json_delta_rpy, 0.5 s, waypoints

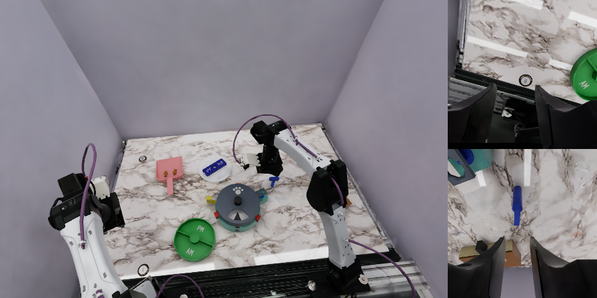R 407 -169 120, 1 0 -100, 100 4 1, 30. L 197 412 209, 39 14 -91, 31 -95 -1, 47. Camera -100 73 882, 65 -4 -76, -9 -100 -2

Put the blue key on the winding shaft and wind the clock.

{"right": {"position": {"x": -0.9, "y": -1.6, "z": 0.2}, "rotation": {"roll": 0.0, "pitch": 0.7, "yaw": -0.3}, "grip": 0.28}, "left": {"position": {"x": 6.6, "y": 2.2, "z": -2.4}, "rotation": {"roll": -0.4, "pitch": -0.4, "yaw": -1.5}, "grip": 0.46}}
